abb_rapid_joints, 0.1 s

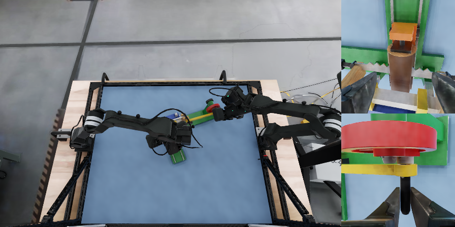R joints -34 65 31 -26 -13 44, 113 -220 83, 8 54 -84, 29 -82 -50, 10. L joints -6 125 110 -73 -19 64, 13 27 119, 32 -8 -95, -32 93 -18, 57. Camera -301 10 1031, 42 1 -91, 0 -100 -1
T_ROB_R: MoveAbsJ [-34.2,65.3,31.1,-25.7,-13.0,44.3], vmax, fine, tool0;
T_ROB_R: g_MoveTo 9.9;
T_ROB_L: MoveAbsJ [-5.9,125.3,109.7,-72.8,-18.9,63.9], vmax, fine, tool0;
T_ROB_L: g_MoveTo 57.3;

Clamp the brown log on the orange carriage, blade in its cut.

T_ROB_R: MoveAbsJ [-32.6,66.5,31.4,-24.4,-12.4,45.9], vmax, fine, tool0;
T_ROB_R: g_MoveTo 2.8;
T_ROB_L: g_MoveTo 58.2;
